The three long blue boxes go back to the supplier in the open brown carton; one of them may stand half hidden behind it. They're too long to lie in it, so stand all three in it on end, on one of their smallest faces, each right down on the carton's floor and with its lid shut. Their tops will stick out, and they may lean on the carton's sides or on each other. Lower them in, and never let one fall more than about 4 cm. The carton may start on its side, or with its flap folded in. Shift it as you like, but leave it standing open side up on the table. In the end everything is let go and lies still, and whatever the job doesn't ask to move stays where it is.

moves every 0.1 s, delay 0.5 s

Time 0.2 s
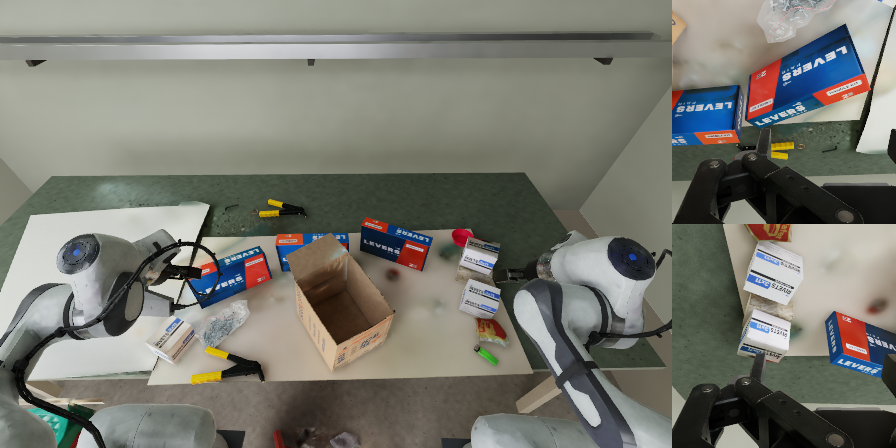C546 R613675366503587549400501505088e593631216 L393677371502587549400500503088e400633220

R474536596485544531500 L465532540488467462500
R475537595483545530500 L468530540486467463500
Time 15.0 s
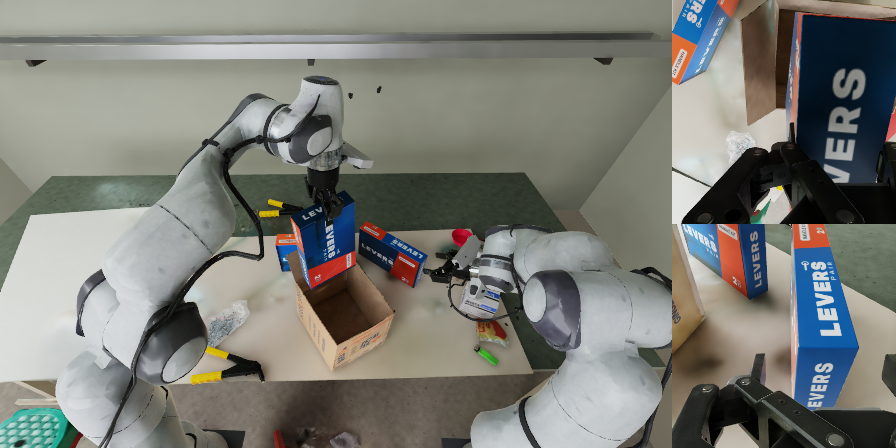C546 R578735424433548557565500576089e601615314 L488650395497600497558499418047e423611304

R492516517501504501500 L501566502498499504490
R495507513501504501500 L502568506498500504490
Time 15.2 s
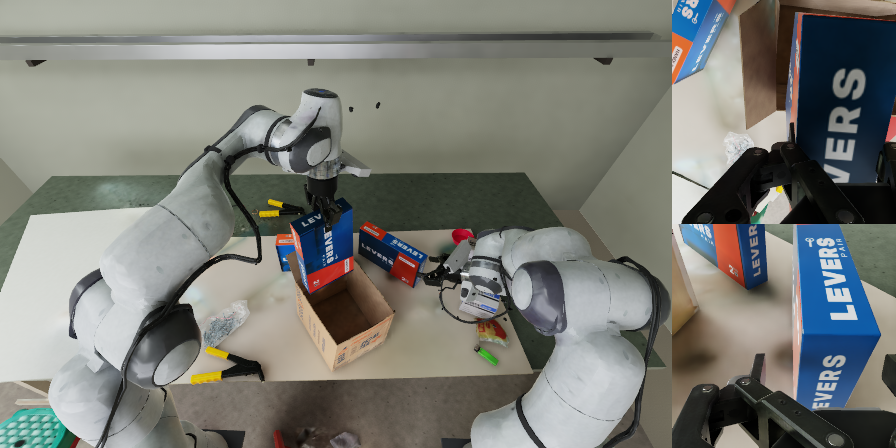C546 R575746427433549556564500577089e602620322 L488657395497600497558499419047e422610303

R498501509501504501460 L502570505499500503490
R499499507501504500460 L501572503
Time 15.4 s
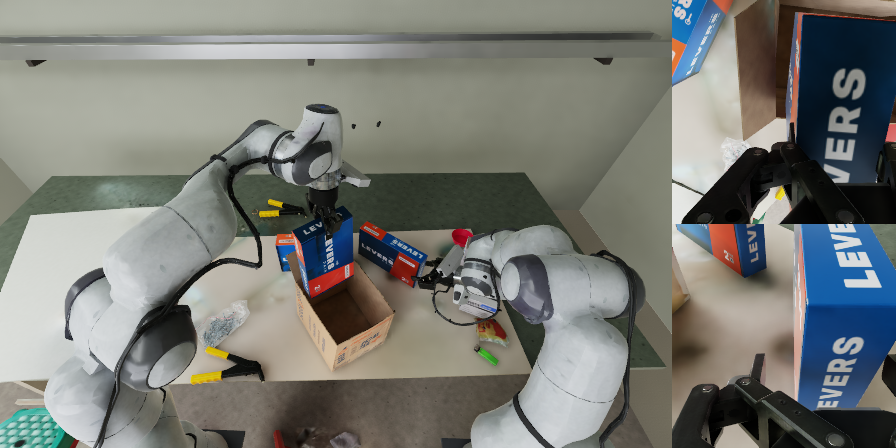C546 R572755431433549556564500577089e602626330 L488668396496600495558499419047e422610303

R499499506501504500460 L499563499
R499499505501504501460 L497553494
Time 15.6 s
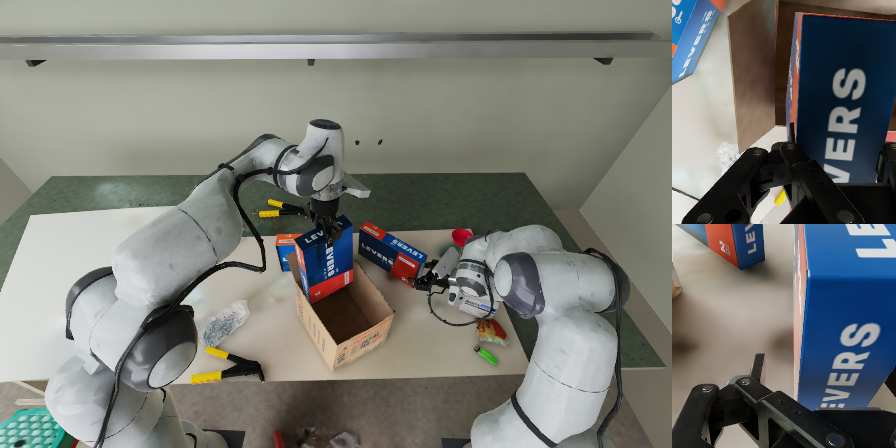C546 R571758432432548556564501577089e602628332 L489675396494600494558499419047e423611303

R498499503501502501460 L496538491
R498499502500502501460 L496527490
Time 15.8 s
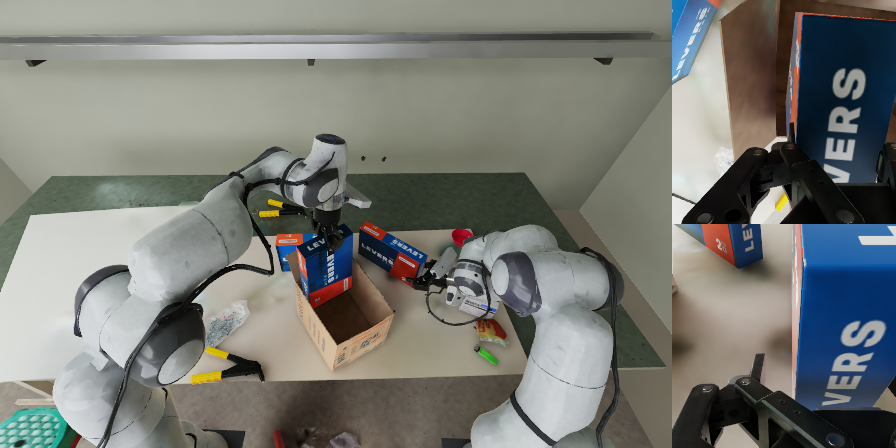C546 R570758433432548556564501577088e602629333 L489686398492599494559500419047e425612305

R500489500498501498460 L497519490e500498494
R502479499495501495460 L497516490e500498494
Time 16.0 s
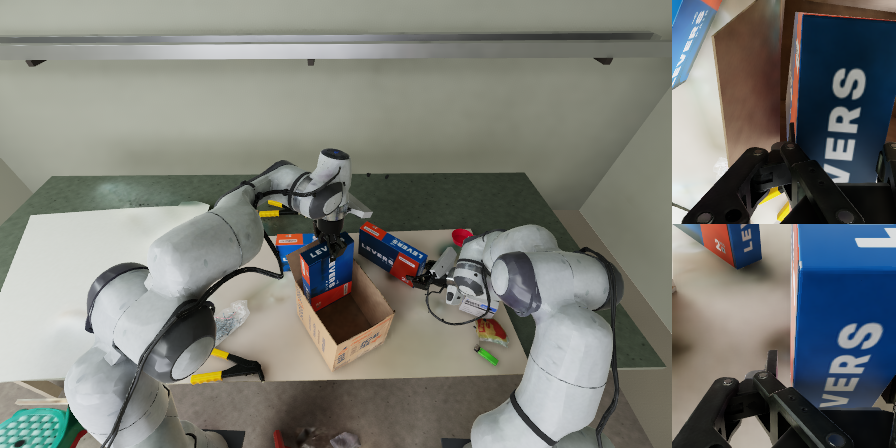C546 R571758434433548557565500576055e602629333 L490699400491599494559501419047e428613307

R504460497490501489490 L498512490498500498514
R507441495486500485490 L500509489498500498513
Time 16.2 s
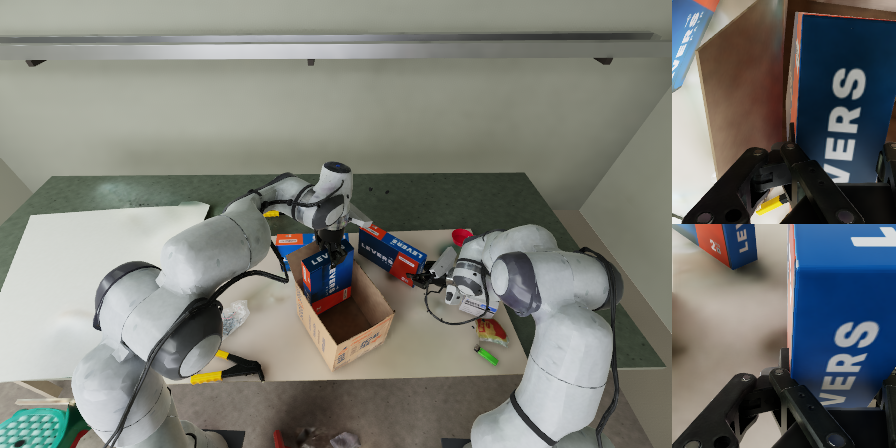C546 R570758434434548558566500575053e602629333 L490704400490599494559501419047e429614308

R507426495484500482490 L500507490498500497513
R507419494485500481490 L500507490498500497508
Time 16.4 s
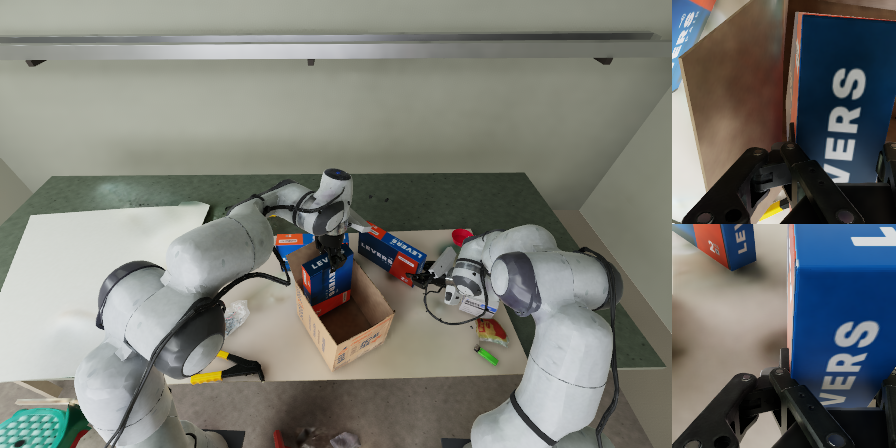C546 R570758434434548558566500575053e601629333 L490707400490599495559502419047e430614308

R504423493486501482490 L499500488497500498500
R503430491487501484490 L499493486496500498500
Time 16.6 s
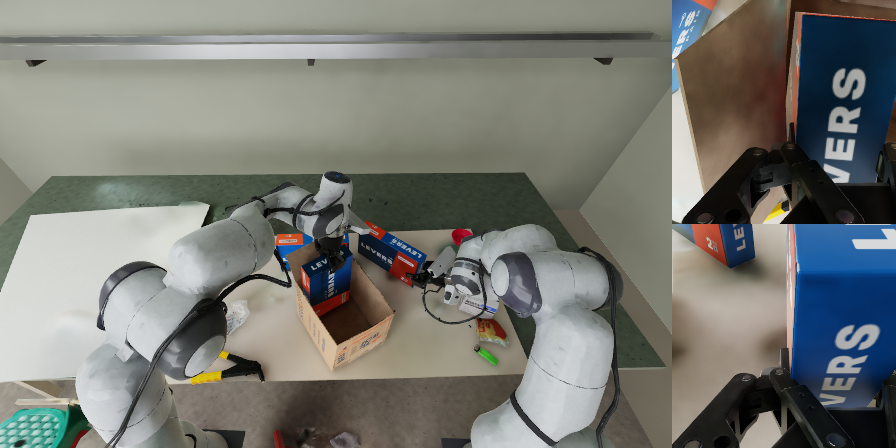C546 R570757434438556555566500575053e600627330 L489709400489599495558503419050e430614307

R504438491486501484490 L498474489496501497500
R504443492485501482490 L496458491495502495500
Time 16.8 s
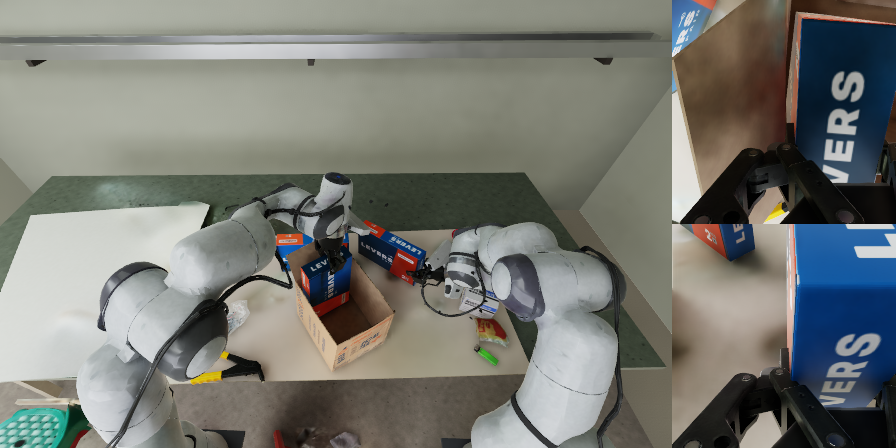C546 R571748435444567549566501575053e597622325 L490707401490599496559503419061e430614307

R501445496483501480490 L485452503496507485513
R498444501481501479490 L474453515497511476513
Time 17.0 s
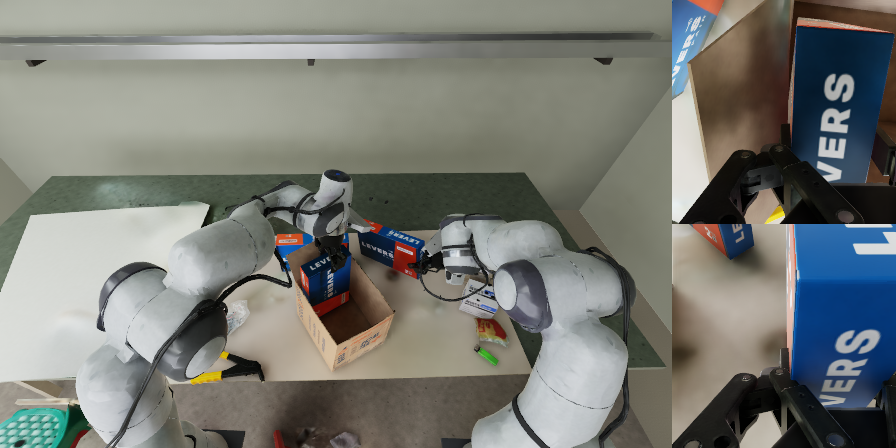C546 R570740436449573545566500575053e595619320 L490706402490599497559503419060e430614307

R495449507480502478490 L455475529498514470523
R496453511480502476490 L442494537500515466511
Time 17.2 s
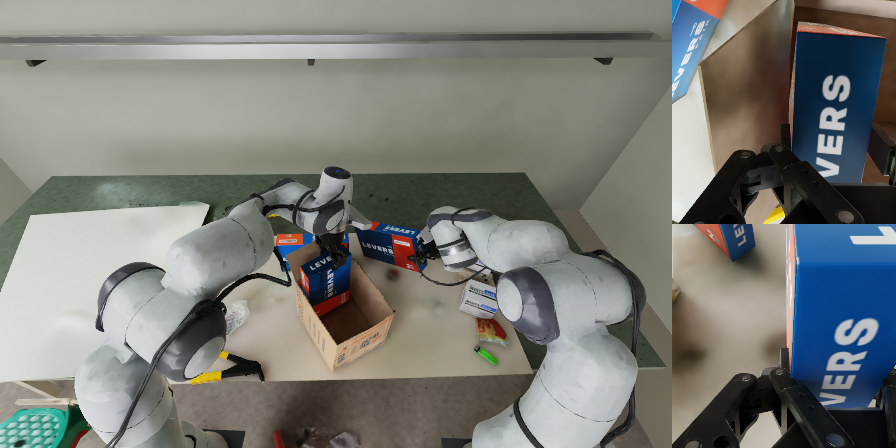C546 R569731436457582537565500576053e593615314 L491700403492600498558503419060e429613307

R498459516481503476490 L437521541502514466514
R500464521482503475490 L438541540503513468500
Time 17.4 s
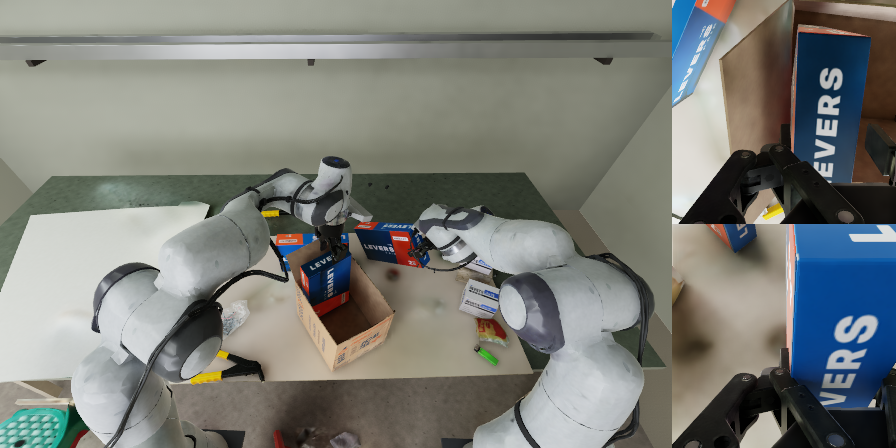C546 R568724435466589529565500576053e592614312 L490689405498600499555500416067e426612306

R506461522484503476490 L444556535504511471500
R510454523486503477490 L449564535505509473500
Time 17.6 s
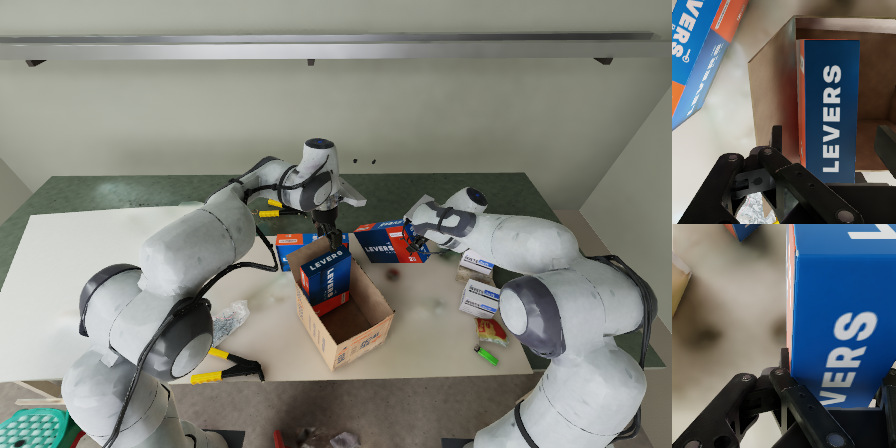C546 R564718435475595519564501577053e590614312 L484681412514599498547492412079e421611306

R514445521489503478490 L453571536506508475500
R516435520491504479490 L453575537506507476500
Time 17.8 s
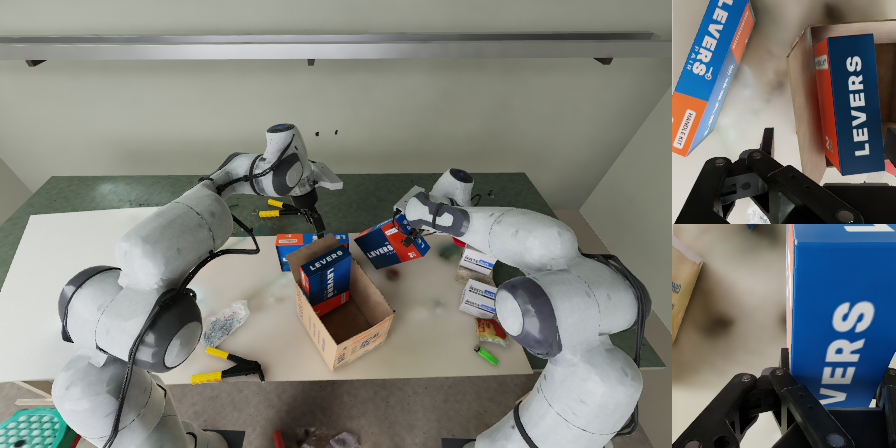C546 R561712435484598509564503577053e588616315 L473680421531595499537486408086e417611307

R516422511495500482490 L453579536507507476500
R514414503497495485490 L453580536507507475500
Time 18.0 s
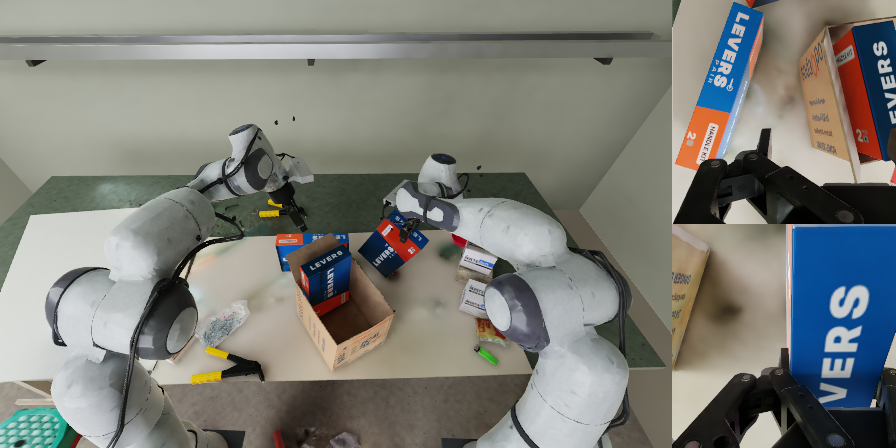C546 R558709436493600499563505577053e585620321 L463684427546589499528484405088e415612311

R514407486500488489490 L457579535508506474500
R515403472501482492490 L461579533509505473500
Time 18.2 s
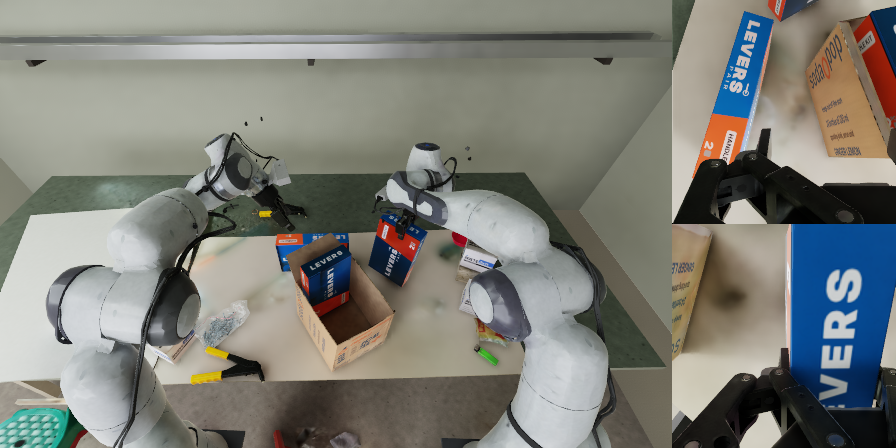C546 R558706437499600493563506578053e583623325 L458690432555584500522485404088e415613315

R514403459503478493490 L471568526507503476500
R513403447503476494490 L480557520506502480500
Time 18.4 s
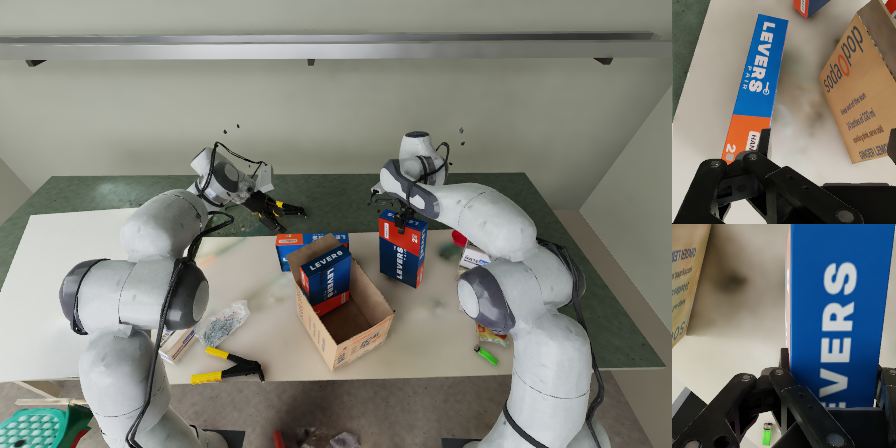C546 R558699438505599487562507578053e581628330 L450699438565576501516488402088e415617322

R509408436503475494490 L491537512503500487500
R505415428502474495490 L498522506500499492500
